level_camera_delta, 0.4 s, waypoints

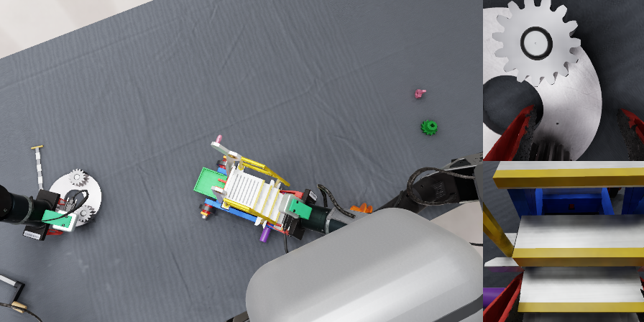R 84 874 94, -78 55 30, 37 0 93, 72. L -442 904 73, 17 98 -5, -24 -1 -97, 59. Camera 923, 0 97 23, 100 0 0

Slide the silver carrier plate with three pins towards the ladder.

R500500500500501499460 L501505499501502500496
